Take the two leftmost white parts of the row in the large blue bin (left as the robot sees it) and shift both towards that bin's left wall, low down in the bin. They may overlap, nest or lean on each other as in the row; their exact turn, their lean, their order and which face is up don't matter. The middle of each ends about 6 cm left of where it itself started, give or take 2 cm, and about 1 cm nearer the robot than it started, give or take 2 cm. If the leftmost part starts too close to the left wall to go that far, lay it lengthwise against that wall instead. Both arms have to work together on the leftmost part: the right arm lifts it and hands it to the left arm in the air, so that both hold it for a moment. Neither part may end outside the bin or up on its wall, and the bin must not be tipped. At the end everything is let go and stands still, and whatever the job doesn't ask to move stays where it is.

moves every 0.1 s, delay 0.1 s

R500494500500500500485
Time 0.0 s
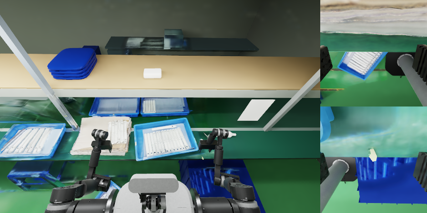C547 R604792391499600498600501502080e613772325 L386793386501600499600499504080e387774319

R500489498499500500484
R500487499500500500494 L501498500
R500486500
R500486500
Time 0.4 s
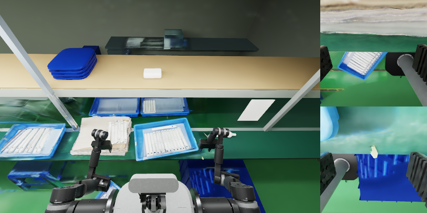C547 R603788390499600497600502502066e613771328 L386793386501600499600499504080e387774319

R501487500
R501492499e509495504
R500498499e508497501
R502501499
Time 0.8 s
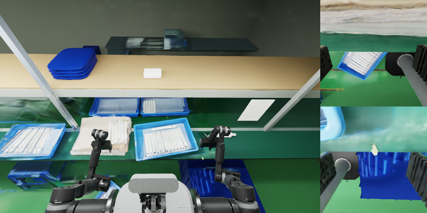C547 R603783391498600498600502502066e615768330 L386793386501600499600499504080e387774319

R500501498
R500501498
R500502499
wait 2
R496500501e498499501
R486500508501499500500e494498505
R471500516502498501500e489495509
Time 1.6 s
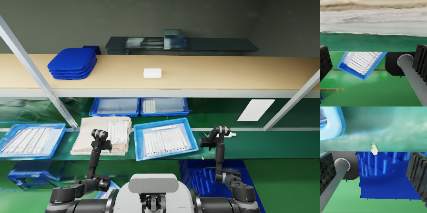C547 R602783391499600498600501502066e615768331 L386793386501600499600499504080e387774319

R456500522503497502500e484492513
R442498527504496503500e479490516
R429496528505495503500e474486520
R419494527506495502500e471483521
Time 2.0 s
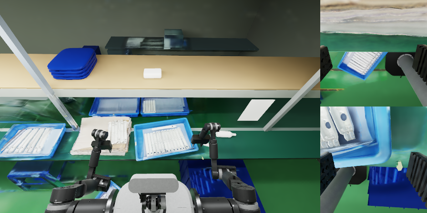C547 R582783401496600503600504505066e608764336 L386793386501600499600499504080e387774319

R410493524506494502500e469480522
R404491519507494502500e468476523
R403490512507495501500e467474522
R405491505507495501500e467471521
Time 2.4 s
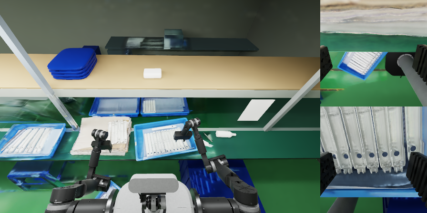C547 R544781410492599512599507512066e595756344 L386793386501600499600499504080e387774319

R407493500508494500500e468470520
R415495496509495499500e469468518
R424497493510497499500e471468516
R435499493510498498500e473468514
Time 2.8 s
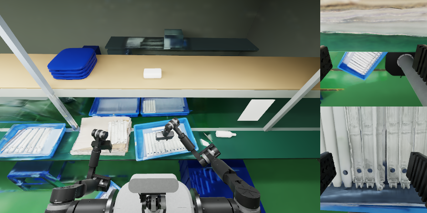C547 R506779409490597524598506517066e582744352 L386793386501600499600499504080e387774319

R446501494509498498500e474469512
R457502495508499498500e478473509
R467502497508499498500e481476507
R475502499507499499500e486480505
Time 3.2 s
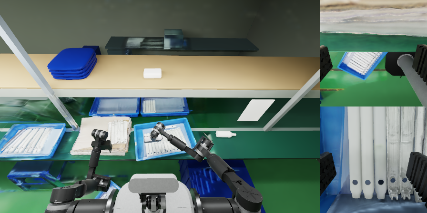C547 R485780406491593535598502519066e572732356 L386793386501600499600499504080e387774319

R484502501505500499500e490485504
R492501501503500499500e494491502
R496499500e498496501
hold
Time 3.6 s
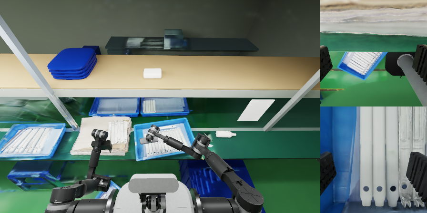C547 R479781406492591541598500519066e568727357 L386793386501600499600499504080e387774319

hold
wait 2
R501520497e503511496
R503556487e506530487
R505564481e507533485
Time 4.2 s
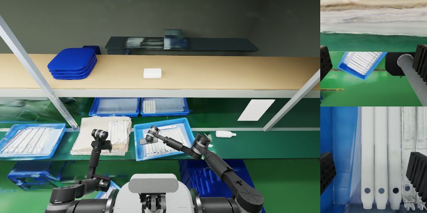C547 R478783406491591542598501519066e568727357 L386793386501600499600499504080e387774319

R504536487e505519491
R502509496
hold
hold
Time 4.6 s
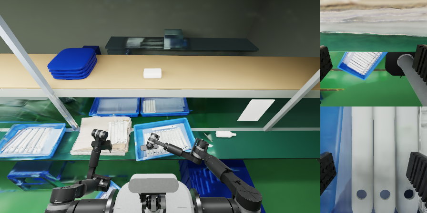C547 R480800401492591541598500519066e570736353 L386793386501600499600499504080e387774319

hold
R500506501500500500460
R500512501500500500460
R501509500500500500469
R501509500500500500487
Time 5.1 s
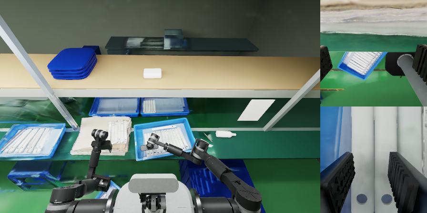C547 R479802401491591541598501519028e570737353 L386793386501600499600499504080e387774319

R501513501500500500494
R501510500
R501506500
R500504500
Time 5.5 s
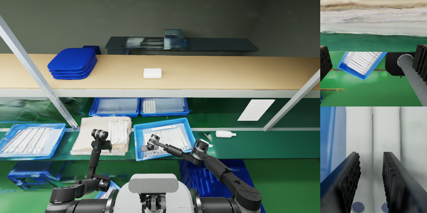C547 R480805402491591541598501519021e570738352 L386793386501600499600499504080e387774319

R500505499
R500505499
R498503499
R496502499
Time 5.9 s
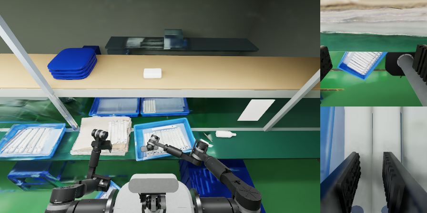C547 R479806402491590542598501519020e570739351 L386793386501600499600499504080e387774319

R495501498500500500509
R494501498500500500509
R497501499500500500515
R499501498499500500511
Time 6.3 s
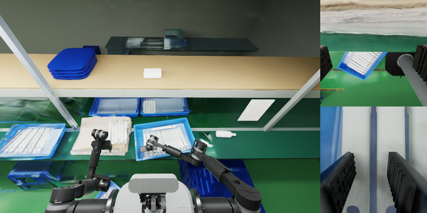C547 R477806402491590542598501519033e568738351 L386793386501600499600499504080e387774319

hold
R501502500
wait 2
R501500499
hold
R501495500
